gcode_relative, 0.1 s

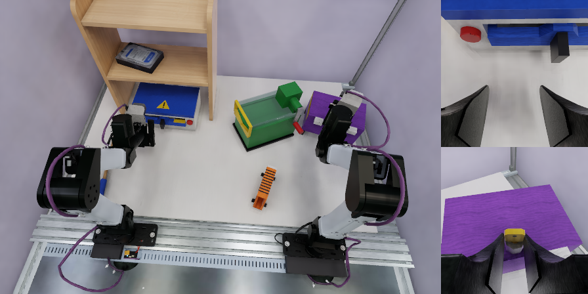R 434 -403 167, 86 -48 -15, -48 -88 4, 23. L 367 309 64, 87 -3 -50, -4 -100 -1, 60. Camera -180 0 888, 52 2 -85, 6 -100 2

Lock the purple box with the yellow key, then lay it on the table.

T1 G91 G1 X0.4 Y0.6 Z0.7 A0.0 B0.0 C-3.5 S0.0
T2 G91 G1 X0.0 Y0.0 Z0.0 A0.0 B0.0 C0.0 S60.3
